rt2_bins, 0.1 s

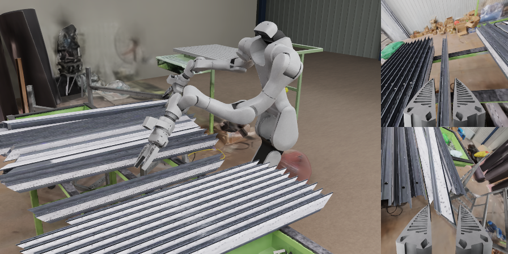R 270 -851 189, 48 -41 -78, -9 -90 42, 87. L 691 180 220, 64 35 -68, 25 -94 -24, 61. Camera 1019 1682 955, -33 -88 -34, -94 35 0

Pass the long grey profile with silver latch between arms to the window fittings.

0 128 128 127 136 126 130 67 128 128 128 128 128 128 120
